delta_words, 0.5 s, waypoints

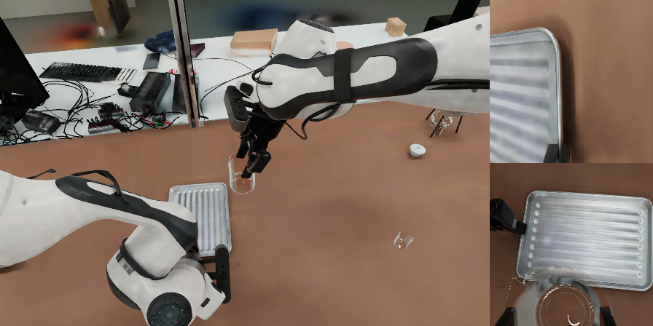R -4 563 515, -36 93 -9, -21 1 98, 64. L -132 790 386, -5 77 64, 6 64 -76, 5. Camera 810, 0 73 68, 100 0 0

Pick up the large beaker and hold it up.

R right 0 close 40 L right 23 up 1 near 8 tipaway 0 close 5
